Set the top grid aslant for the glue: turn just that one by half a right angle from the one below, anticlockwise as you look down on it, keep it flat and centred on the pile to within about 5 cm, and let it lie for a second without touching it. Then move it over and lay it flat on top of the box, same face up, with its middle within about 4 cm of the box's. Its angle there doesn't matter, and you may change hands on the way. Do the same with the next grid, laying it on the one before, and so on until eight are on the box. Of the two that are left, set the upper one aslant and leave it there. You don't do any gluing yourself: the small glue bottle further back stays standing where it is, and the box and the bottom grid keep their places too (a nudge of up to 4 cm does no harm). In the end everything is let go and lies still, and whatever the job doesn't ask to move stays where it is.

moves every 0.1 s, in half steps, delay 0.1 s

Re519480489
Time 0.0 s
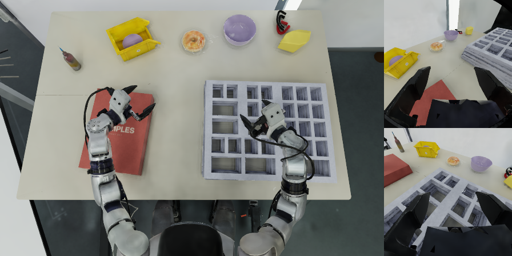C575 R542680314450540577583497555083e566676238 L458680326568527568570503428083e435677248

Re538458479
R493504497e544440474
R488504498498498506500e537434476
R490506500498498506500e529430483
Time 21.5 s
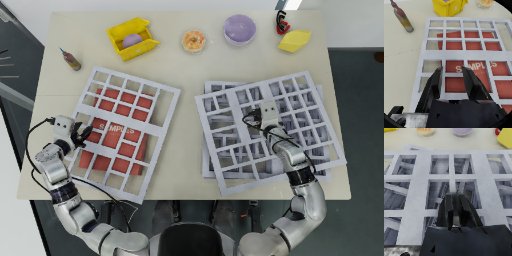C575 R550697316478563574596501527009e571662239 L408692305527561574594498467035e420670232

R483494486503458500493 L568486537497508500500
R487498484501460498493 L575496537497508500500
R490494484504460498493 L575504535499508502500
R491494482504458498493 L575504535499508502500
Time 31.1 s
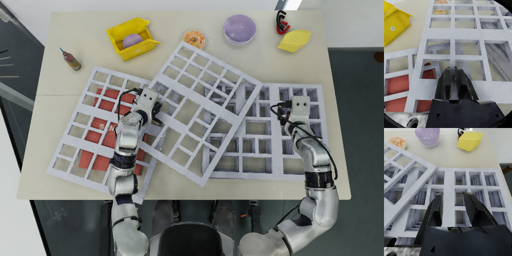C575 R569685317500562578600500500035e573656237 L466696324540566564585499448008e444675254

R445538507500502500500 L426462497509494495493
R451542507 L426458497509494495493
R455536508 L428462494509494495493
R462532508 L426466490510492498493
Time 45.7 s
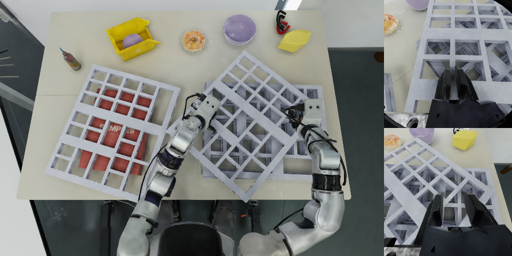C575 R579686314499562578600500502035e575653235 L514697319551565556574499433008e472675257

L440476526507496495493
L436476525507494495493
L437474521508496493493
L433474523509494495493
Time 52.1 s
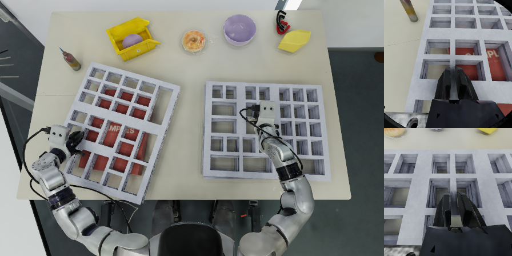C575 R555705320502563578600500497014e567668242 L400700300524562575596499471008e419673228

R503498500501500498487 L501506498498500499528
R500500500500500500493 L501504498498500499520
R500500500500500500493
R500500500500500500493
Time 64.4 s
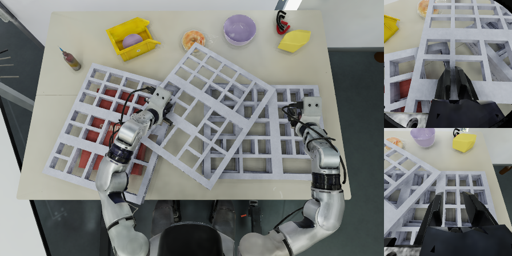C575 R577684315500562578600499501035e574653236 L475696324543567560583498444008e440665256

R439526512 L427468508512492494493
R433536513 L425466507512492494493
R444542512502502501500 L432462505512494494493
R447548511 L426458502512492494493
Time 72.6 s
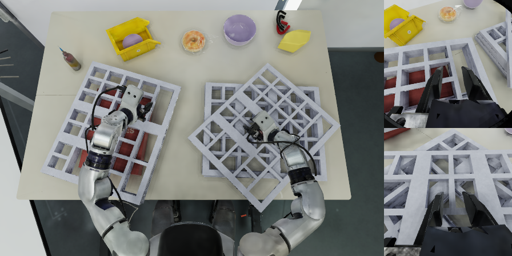C575 R545706309446563556572500569035e572663238 L460689325541563566586499449034e432662252

R522454505502516504500 L592492507501512498500
R532468505502524504500 L590492503501512498500
R535470508503524503500 L587492503501510498500
R535470508502524501500 L591494499501512498500
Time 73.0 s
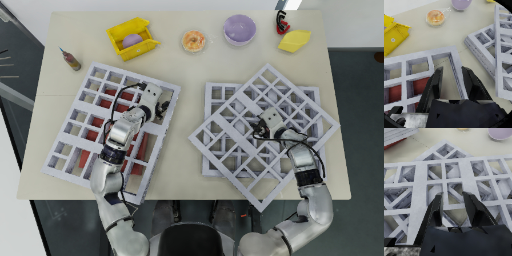C575 R549699310451563561578501562035e573659237 L474690326544563564583499444034e439663256

R535470508502524501500 L588494496501510498500
R538470507500526503500 L586500492503510500500
R538466510503526503500 L590506490501512498500
R537468509503524503500 L586508489503510500500
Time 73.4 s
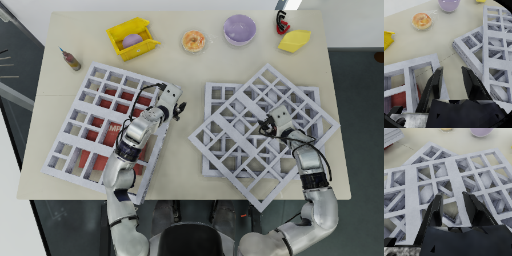C575 R556695310461564567587501550035e575656235 L488691325548564561579498439034e447664259

R538466510504524501500 L588512486503510500500
R538466510504524501500 L585510486504510498500
R541468510503526503500 L585510484504510498500
R544468509503526503500 L586512482504512498500
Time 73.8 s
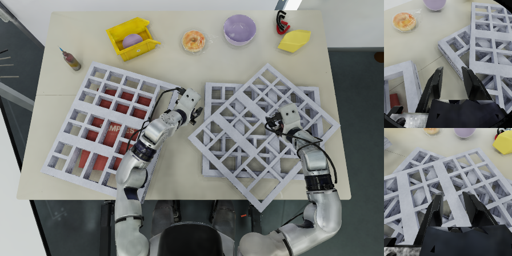C575 R562691311471563572593500537035e575654234 L502695322551564558576498435034e454667261

R544468509503528503500 L586510479506512499500
R544468509503528500500 L583510477506510499500
R545466508503526500500 L584508475506510499500
R532476505502518501500 L555502485506508499500
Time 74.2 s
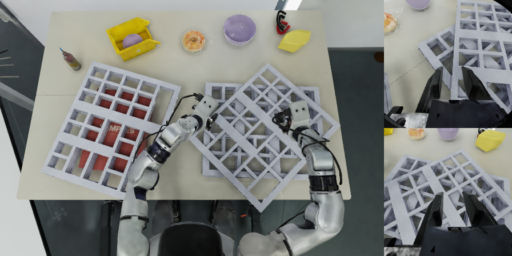C575 R569687313482563575597500523035e575653234 L516699318555564555573497431034e462669260

R530478504502516501500 L550502486504508501500
R527480504503516503500 L550498486507508501500
R526478506504516501500 L554502484506506502500
R517482504504512501500 L539496490506506499500
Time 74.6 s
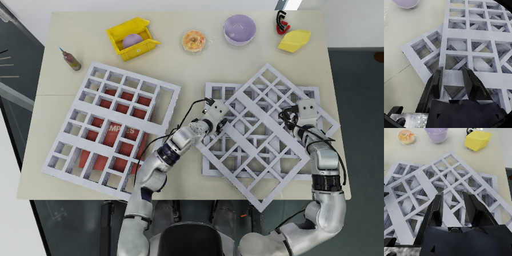C575 R574685313489563577599500514035e575652234 L524702315556564553570497429034e467670260

R516482505503510500500 L534494489506506499500
R516484505502510501500 L532492489506506499500
R517484504503510500500 L533494488506506499500
R513490503502508501500 L532494489506506499500
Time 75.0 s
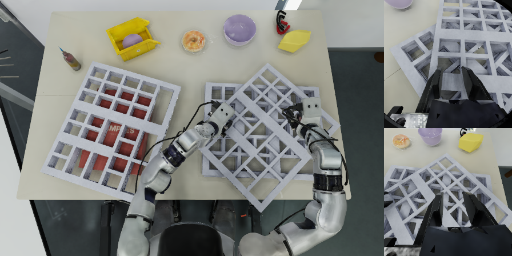C575 R577683314494563577600500508035e575651235 L528703314557564552570497428034e470670259

R510488503502506501500 L530492491506506499500
R510488503502506501500 L529494490504506501500
R510490503503506500500 L529492490506506499500
R510492503503506500500 L529490490506506499500
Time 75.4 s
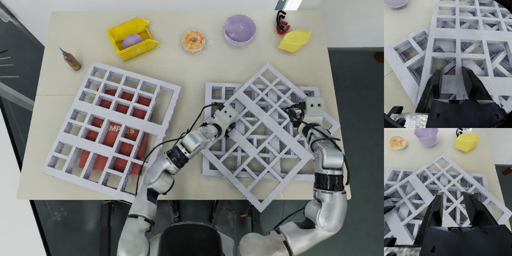C575 R578682314497563577600500505035e574651235 L531704312557564551569497428034e472670259

R506490502 L525488492506506499500
R503492503 L518490494504504501500
R500492503 L517488495506504499500
R502492504 L517488495506504499500
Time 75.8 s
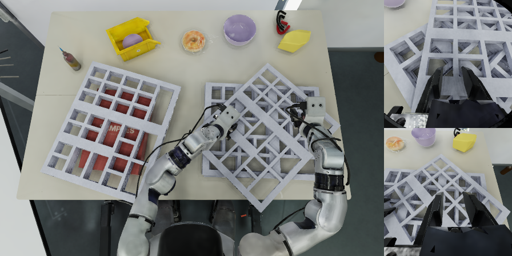C575 R579682314498563578600500503035e574651235 L532705312557564551569497427034e473670258

R500492503 L517486495506506499500
R500492503 L517488495506506499500
R502496501 L515490494504504498500
L511492496
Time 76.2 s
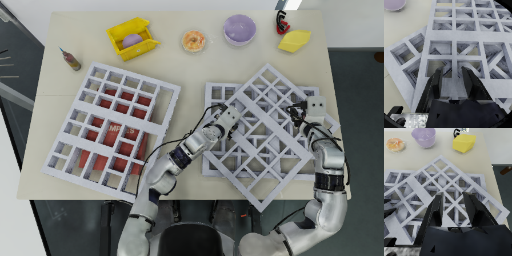C575 R579681314498563578600500502035e574651235 L533704312558563552568498427034e474670258

L507494498
hold
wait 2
L500516500
L500534500
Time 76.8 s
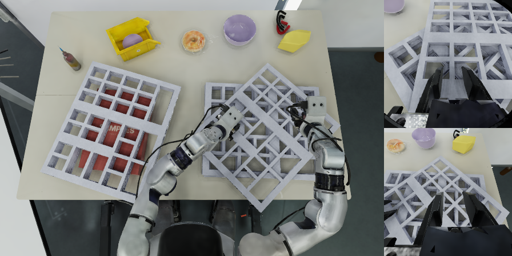C575 R579681314498562578600500502035e574651235 L534703311559562552567498426034e474670258

L497532500
L496522499
L496510499499498502479
L496510499499498502479
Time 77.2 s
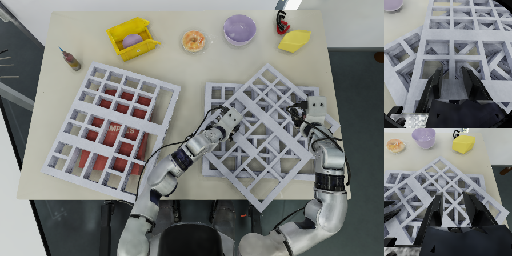C575 R580681314498562578600500502035e574651235 L534706311559562553568498426030e474672258

L496510499499498502487
L497508497
L497508497
L497506497
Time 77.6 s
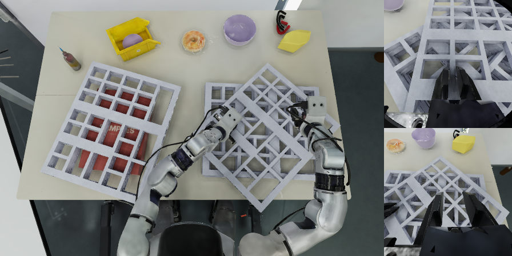C575 R580681314498562578600500502035e574651235 L534707312558561553568499427014e474672257

L498506499
L498506499499500502487
L497506500499500502487
L497504500499500502493
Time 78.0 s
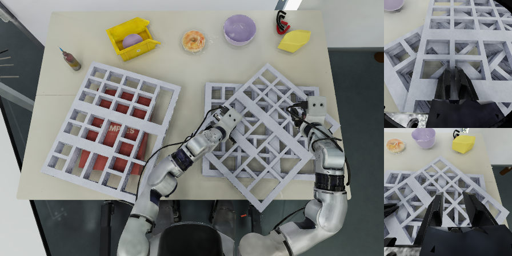C575 R580681314498562578600500502035e574651235 L534707312558561553568499427009e474672257

L497504500499500502493
L497504500499500502493
L497482500
L497460500
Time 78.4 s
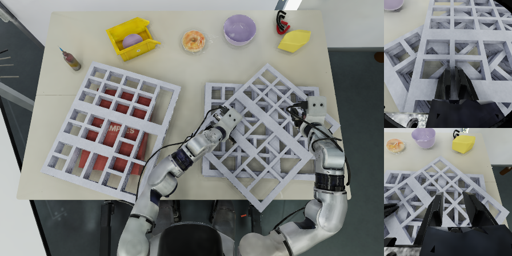C575 R580681314498562578600500502035e574651235 L534707312558562553568499427008e474672258

L496432499
L500408503
L503402503
L479428514501498496493
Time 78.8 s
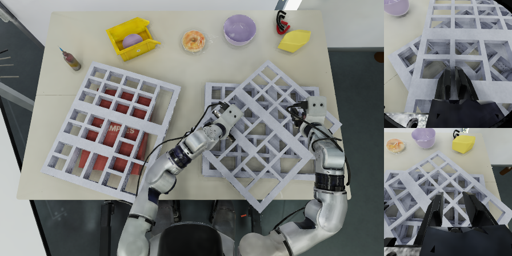C575 R580681314498562578600500502035e574651235 L532698312556564553568501427008e473668259

L453450524499494494493
L441462532502492494493
L447468524502496491493
L443480523501496493493
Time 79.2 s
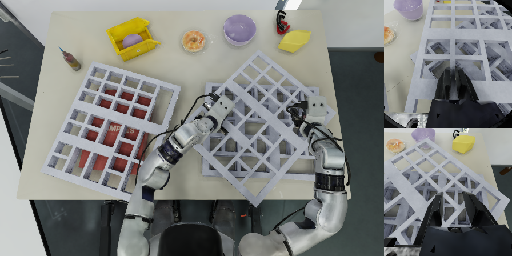C575 R580681314498562578600500502035e574651235 L523691316553564555572501430008e468664261

L438482522502496494493
L434480524502494494493
L433480523502494494493
L433480523502494494493
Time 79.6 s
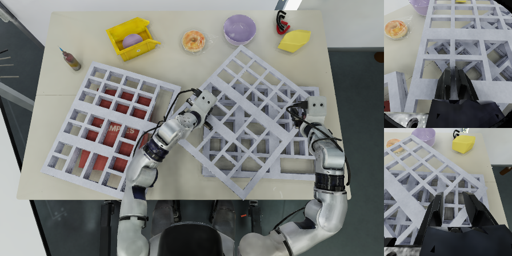C575 R580681314498562578600500502035e574651235 L510691320550565557575501434008e460665262

L430480520503494493493
L427480521505492494493
L428480519505492494493
L433476516505494494493
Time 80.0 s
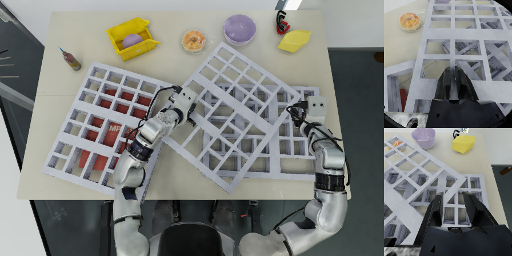C575 R580681314498562578600500502035e574651235 L496692323547566559578499438008e451665260

L431476516505494494493
L425476517507492495493
R482502503 L423478513508492496493
R465506508 L424478508508492496493
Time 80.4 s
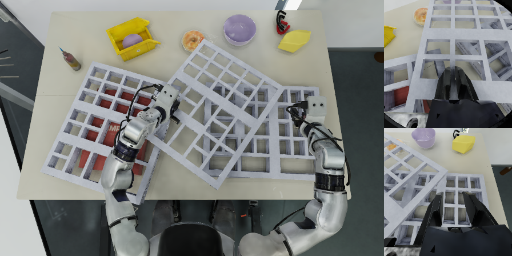C575 R580681314499562578600500502035e574651235 L482692325545566561581498442008e444664258

R450508511500500500500 L424476508508492496493
R439530512 L425474507508492493493
R439548512499502502500 L422474504508492493493
R439556515 L422474501508492496493
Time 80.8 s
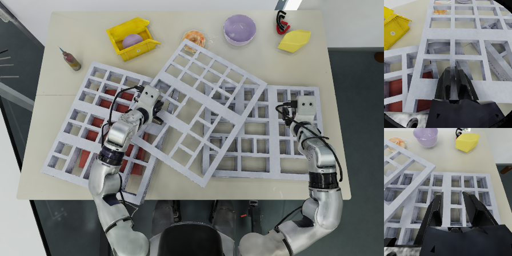C575 R573685316500563578600499500035e574653237 L468692324541566563584498446008e436663254

R438552517 L423472500508492496493
R445552515 L427474495508492496493
R445552515503502500500 L427476492509492495493
R449550513 L422474491511492496493
